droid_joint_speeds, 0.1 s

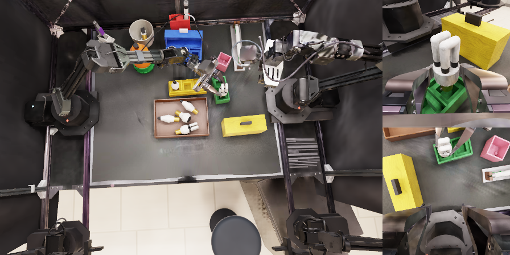R joints -7 -37 31 -1 88 2, 32 -281 253, 2 15 -99, 99 -16 0, 40. L joints 21 47 -12 -90 50 118, 47 -172 86, -59 -74 -33, -78 63 -3, 36. Camera -287 -21 1020, 19 -1 -98, -6 -100 0

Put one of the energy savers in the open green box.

[0.00, 0.00, 0.00, 0.00, 0.00, 0.00, 0.41, 0.00, -0.01, 0.00, -0.01, 0.00, 0.01, 1.00]
